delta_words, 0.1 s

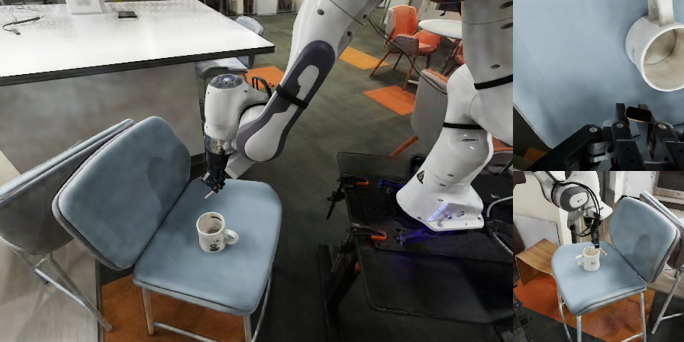R -97 557 530, -12 99 4, -57 -3 -82, 17. Camera 750, 3 68 74, 100 -4 0

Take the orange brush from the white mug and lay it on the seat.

R left 3 down 13 away 27 tipaway 1 ccw 15 tipleft 6 close 16
